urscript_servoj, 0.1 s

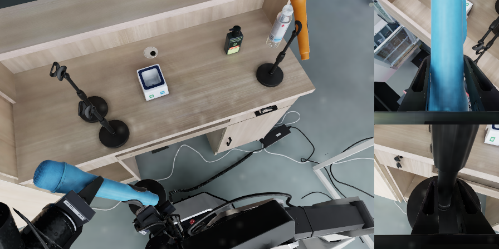R joints 78 146 -64 -61 -62 12, 240 120 186, 92 25 -30, 27 -96 6, 16. L joints -33 68 -62 25 -6 134, 249 167 441, 58 -55 -60, 3 75 -66, 35. Camera 126 37 879, 36 -14 -92, -37 -93 0
servoj([1.3592, 2.5398, -1.1232, -1.0629, -1.0790, 0.2075]) # right
rq_move(216) # right
servoj([-0.5824, 1.1852, -1.0866, 0.4418, -0.1063, 2.3400]) # left
rq_move(172) # left

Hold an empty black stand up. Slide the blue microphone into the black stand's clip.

servoj([1.3594, 2.5399, -1.1238, -1.0658, -1.0789, 0.2085]) # right
rq_move(255) # right
servoj([-0.6562, 1.1831, -1.0174, 0.3802, -0.0503, 2.3072]) # left
rq_move(255) # left
